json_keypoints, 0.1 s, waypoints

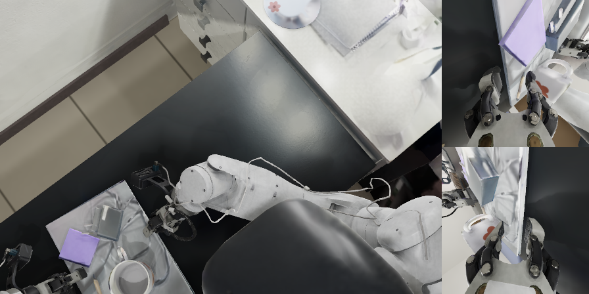R 343 98 0, 8 66 -75, -8 -74 -66, 45. L 366 310 1, -8 -64 -76, -8 -76 65, 49. Camera 174 28 1206, 18 -15 -97, -63 -78 0
{"right": {"points": [333.4, 18.9, 90.1, 345.2, 122.1, 21.9, 339.8, 74.0, -21.1]}, "left": {"points": [375.2, 387.1, 92.8, 363.1, 283.8, 23.8, 368.8, 335.8, -20.8]}}

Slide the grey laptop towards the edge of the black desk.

{"right": {"points": [332.0, 29.3, 94.6, 344.5, 131.8, 25.7, 339.8, 84.3, -16.4]}, "left": {"points": [374.2, 380.3, 96.3, 362.2, 276.9, 27.4, 368.1, 329.3, -17.5]}}
